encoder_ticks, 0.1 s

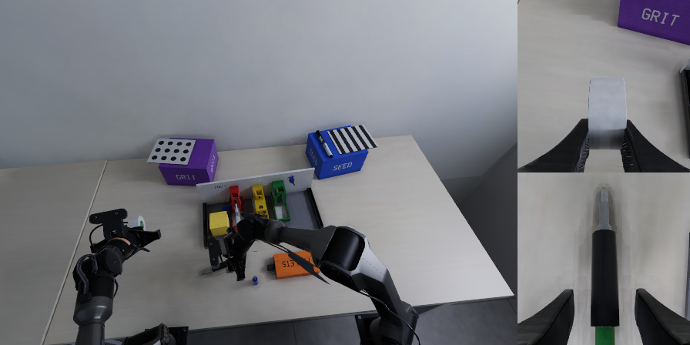R joints 55 125 -87 26 44 -63, 221 123 38, -8 38 -92, 98 19 -1, 46. L joints 17 55 -36 -11 33 15, 261 362 211, 70 12 -71, 17 -99 0, 24. Camera -77 17 874, 62 -1 -79, -6 -100 -3
2670,3465,1063,2341,2548,1334,46,2245,2671,1636,1925,2423,2224,24

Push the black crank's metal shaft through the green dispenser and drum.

2677,3478,1060,2359,2522,1321,46,2248,2669,1628,1920,2432,2232,0
